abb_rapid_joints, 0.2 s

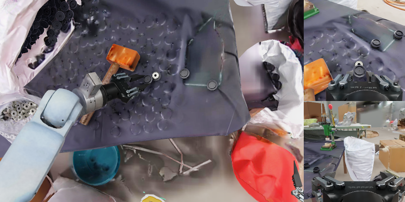R joints -97 80 33 129 10 -13 -5, 424 -197 127, 96 16 -23, 16 -99 -3, 103. L joints -14 -38 68 -64 -60 17 36, 642 261 25, 39 -50 -77, -79 -61 0, 32. Camera 448 -3 859, 14 27 -95, 3 -96 -27
T_ROB_R: MoveAbsJ [-97.0,80.5,32.9,128.6,9.6,-13.3,-5.1], vmax, fine, tool0;
T_ROB_R: g_MoveTo 103.4;
T_ROB_L: MoveAbsJ [-14.4,-37.9,68.1,-64.5,-59.8,16.5,36.1], vmax, fine, tool0;
T_ROB_L: g_MoveTo 31.5;

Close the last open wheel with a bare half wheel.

T_ROB_L: MoveAbsJ [-14.3,-39.0,68.0,-63.9,-60.1,16.8,35.6], vmax, fine, tool0;
T_ROB_L: g_MoveTo 27.5;
